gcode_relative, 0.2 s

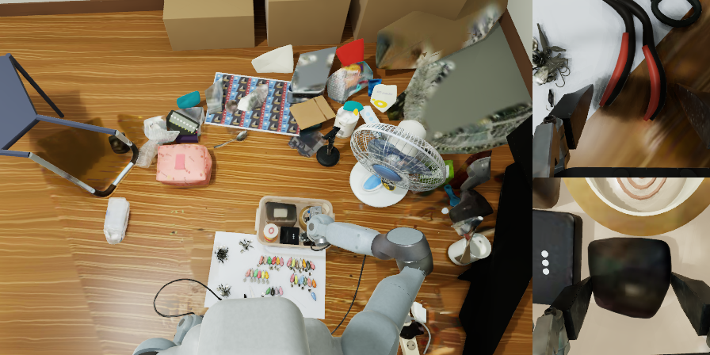R 436 -231 33, 11 0 -99, 1 -100 0, 68. L 164 112 21, 23 -34 -91, -83 -56 0, 70. Camera 41 -17 1574, 41 -2 -91, -6 -100 0

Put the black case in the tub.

T1 G91 G1 X-0.3 Y0.1 Z-2.9 A0.0 B0.0 C0.0 S32.9
T2 G91 G1 X0.2 Y-1.1 Z-0.6 A0.0 B0.0 C0.0 S66.4
